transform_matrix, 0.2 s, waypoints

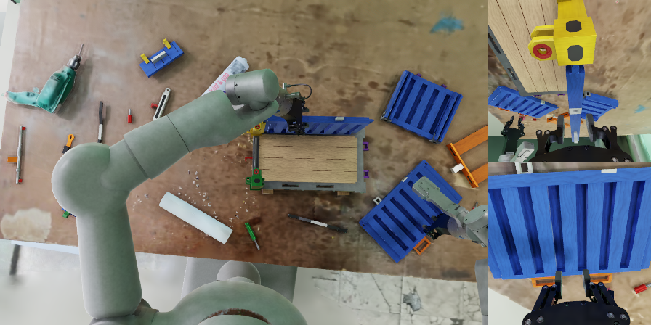R 306 -483 65, 1 0 -100, 78 -62 0, 28. L 504 -73 226, 6 -49 -87, 99 14 -1, 30. Camera 265 32 1150, 12 2 -99, 16 -99 0
right matrix: 0.621 0.784 0.006 0.306 0.784 -0.621 0.004 -0.483 0.007 0.002 -1.000 0.065; gripper: 0.028
left matrix: -0.122 0.991 0.060 0.504 0.860 0.136 -0.492 -0.073 -0.496 -0.009 -0.869 0.226; gripper: 0.030

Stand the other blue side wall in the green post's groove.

right matrix: 0.620 0.784 0.001 0.307 0.784 -0.620 0.002 -0.482 0.002 -0.001 -1.000 0.059; gripper: 0.027
left gripper: 0.032
